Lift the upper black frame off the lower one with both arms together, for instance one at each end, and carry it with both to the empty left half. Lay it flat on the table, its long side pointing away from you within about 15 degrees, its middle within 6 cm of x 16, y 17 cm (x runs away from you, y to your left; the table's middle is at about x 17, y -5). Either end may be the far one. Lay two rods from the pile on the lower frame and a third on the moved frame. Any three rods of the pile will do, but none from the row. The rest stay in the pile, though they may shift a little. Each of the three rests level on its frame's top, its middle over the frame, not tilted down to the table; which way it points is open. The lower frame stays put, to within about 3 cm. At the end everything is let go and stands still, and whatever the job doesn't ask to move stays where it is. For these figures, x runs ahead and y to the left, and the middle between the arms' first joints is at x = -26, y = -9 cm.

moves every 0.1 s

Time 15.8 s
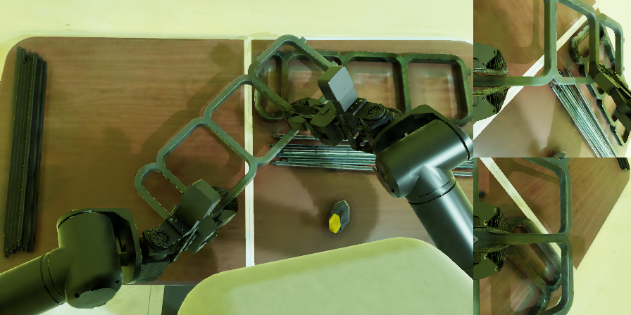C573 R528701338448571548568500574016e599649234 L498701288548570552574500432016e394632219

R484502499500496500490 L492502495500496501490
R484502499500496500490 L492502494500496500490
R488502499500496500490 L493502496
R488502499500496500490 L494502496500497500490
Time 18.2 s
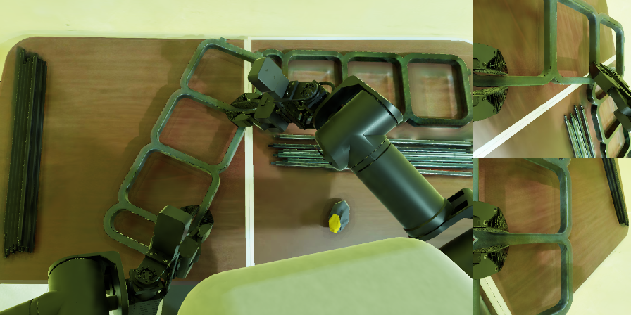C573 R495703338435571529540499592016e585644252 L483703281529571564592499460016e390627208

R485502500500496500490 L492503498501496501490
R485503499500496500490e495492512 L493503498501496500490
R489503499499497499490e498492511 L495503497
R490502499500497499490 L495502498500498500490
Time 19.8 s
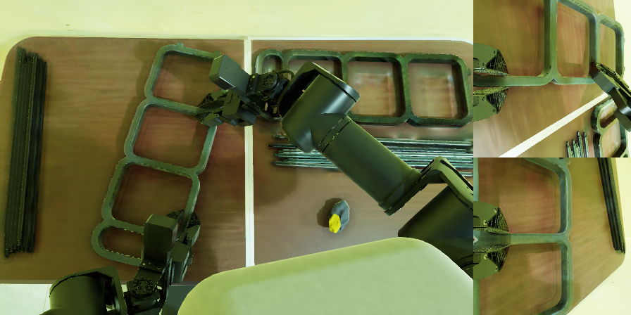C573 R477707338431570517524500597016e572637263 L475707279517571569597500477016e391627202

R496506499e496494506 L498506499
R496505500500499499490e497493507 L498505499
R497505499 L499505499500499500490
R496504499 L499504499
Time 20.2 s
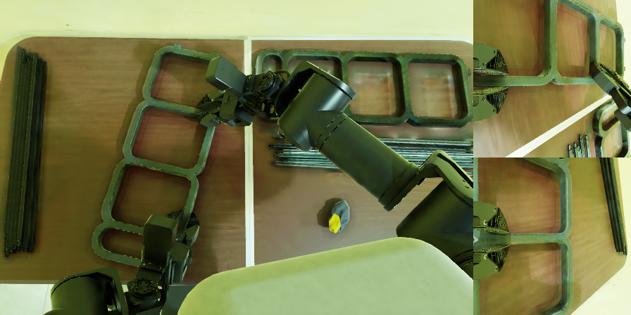C573 R476708338431571516523500597016e571635264 L474708279516571569598500478016e392628202

R497505499500499500490 L499504498
R496504499 L498504499
R497504499500498499490 L499504499500499500490
R497504499e496494505 L499504499
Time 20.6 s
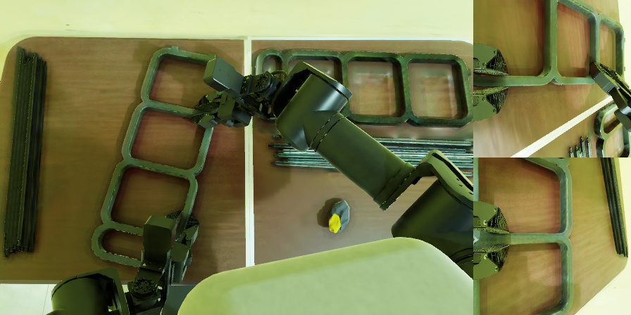C573 R474709338431571515521500598016e569635265 L473709279515571569598500479016e392628201

R497504499 L499504499
R498505499 L499504498
R497504499 L499504498
R497504499500499500490 L499504499500499500490
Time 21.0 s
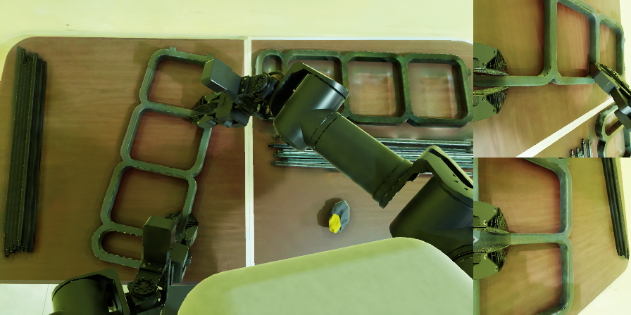C573 R473711338431571515521500598016e568634265 L473711279514571569598500480016e393629201

R497504499 L499504499
R498503499 L499503498
R499502499e498495504 L500502499
R499502499e499495504 L500502499
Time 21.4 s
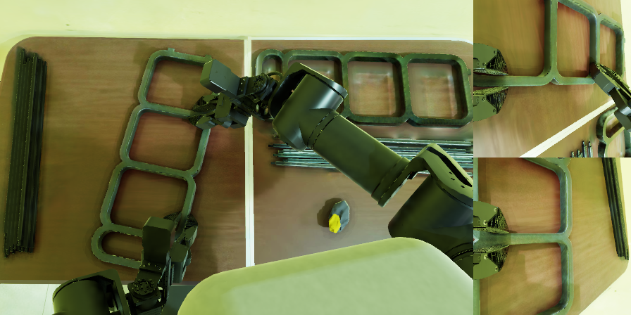C573 R473711338431570515520500598016e567633266 L473711279514571569598500481016e393629201

hold
hold
hold
hold
hold
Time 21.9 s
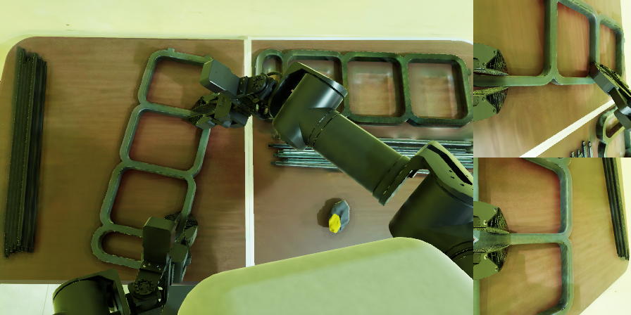C573 R473711338431571515520499598016e567632266 L473711279514571569598500481016e393629201

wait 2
R500500500500499500521 L500501499500500500517
R500500500500499500521 L500500499500500500517
R501497500500500500518 L501494499500500500514
R503494502500501499507 L501488498499500500506
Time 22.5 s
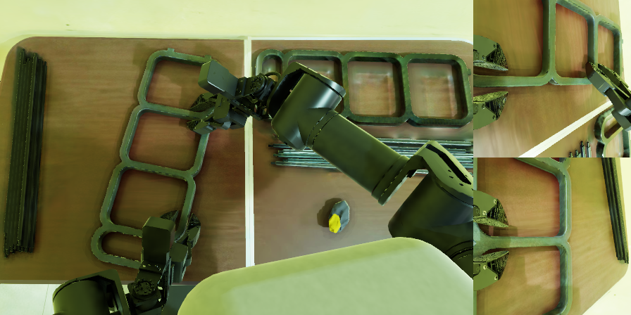C573 R472711337431571513519500598035e567632267 L472710279513570570598500481030e393628201

R503491503 L501485498
R502489504 L501485499
R503490504 L501486498
R503490504 L501486498
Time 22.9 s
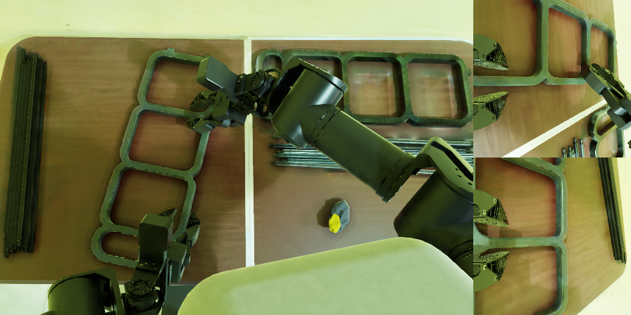C573 R472707337431571513519500598036e569631267 L472704280513571569598500481031e390626203

R503489504e507492506 L501485498
R503490505e508492506 L501485498
R504491504 L501485498
R503491502 L501485498
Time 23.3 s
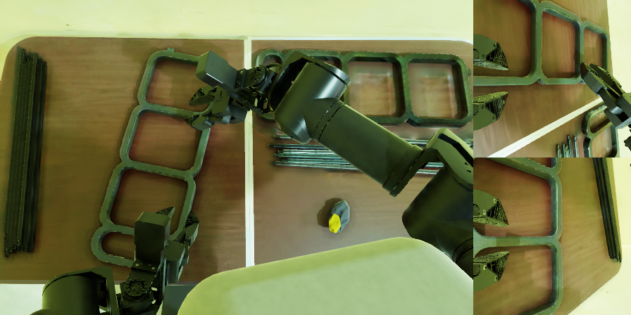C573 R472704337431571513519500598036e571629269 L472698279513571569598500481031e389623204

R503494503 L501491499
R503497504 L501497498
R503499504 L501500498
R503499504 L501500498
R503499504 L501500498
R503500503 L501499498
R503500503 L501499498
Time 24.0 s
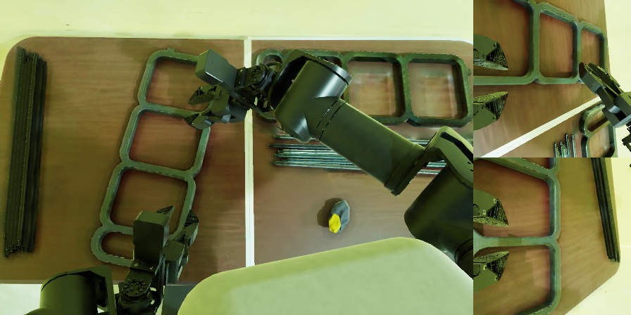C573 R472702337431571513519500598036e572629269 L473696279514571569598500481031e388622205

R503500503
R503500503
R503500503
R503500503
R503500503
R502500502
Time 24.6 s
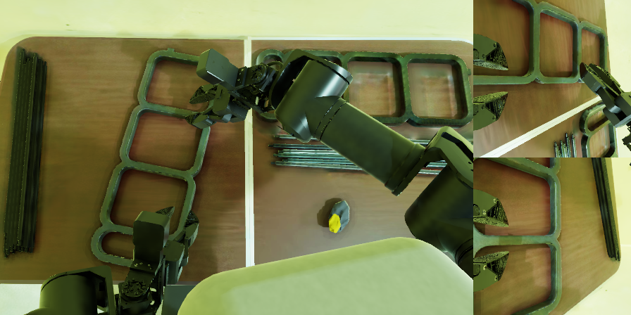C573 R472703338431571514519500598036e572629269 L473696279514571569598500481031e388622205

hold
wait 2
R499499498e501501499
R497496494499499501500e502505497
R494492488499497503500e502509493
